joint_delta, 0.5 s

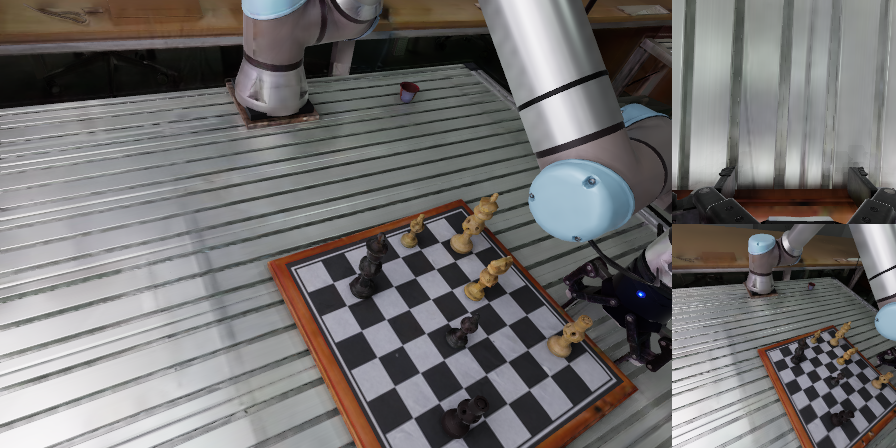R joints 99 -50 84 -125 -87 96, 670 257 7, 0 6 -100, 100 6 0, 90. Camera 722 -272 500, -55 39 -74, 42 89 16

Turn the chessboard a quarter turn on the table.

R483503498498499512500
